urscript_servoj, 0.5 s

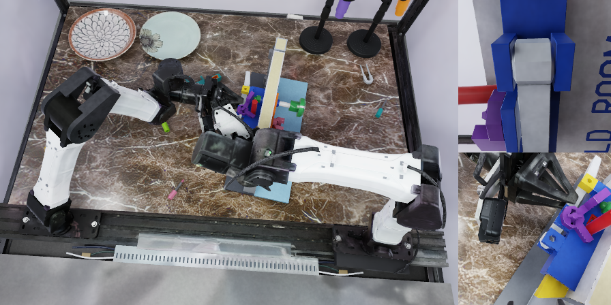R joints 83 101 95 -63 40 42, 172 -34 226, 67 15 -73, 42 -88 20, 25. L joints -39 130 69 61 59 89, 316 -37 144, -13 -99 1, -1 -1 -100, 13. Camera -156 -26 926, 39 1 -92, 6 -100 2
servoj([1.4568, 1.7636, 1.6497, -1.1030, 0.6961, 0.7411]) # right
rq_move(188) # right
servoj([-0.6775, 2.2661, 1.2008, 1.0590, 1.0219, 1.5608]) # left
rq_move(218) # left

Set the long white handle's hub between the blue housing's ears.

servoj([1.4741, 1.6618, 1.6411, -1.1990, 0.6974, 0.7421]) # right
rq_move(190) # right
servoj([-0.6808, 2.2666, 1.1977, 1.0681, 1.0111, 1.5572]) # left
rq_move(160) # left
